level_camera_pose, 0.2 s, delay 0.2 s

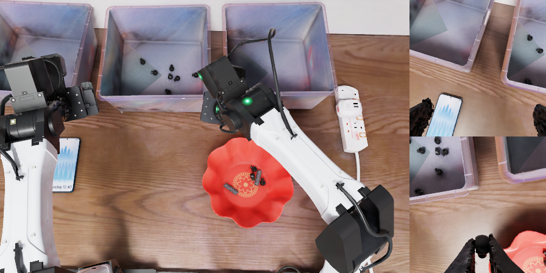R 39 721 338, -17 89 42, 97 22 -7, 10. L -295 665 338, -13 77 62, 98 0 21, 89. Camera 914, 1 94 35, 100 -1 0
R510680335483589542597522493010 L426666334487577562598500521089

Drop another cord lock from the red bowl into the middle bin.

R500678350473582551595515526000 L426666334487578562598500521089
